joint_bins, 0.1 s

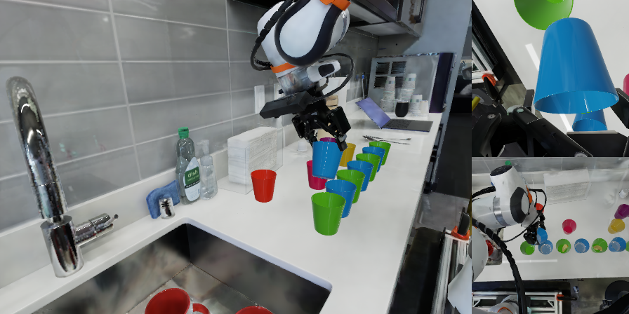R joints -11 -9 -1 -146 -22 117 107, 339 -145 181, -34 -27 -90, 92 -31 -25, 78. Camera 103 470 375, 63 -71 -31, -75 -66 -4

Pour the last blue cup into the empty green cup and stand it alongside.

134 125 132 126 138 125 131 108
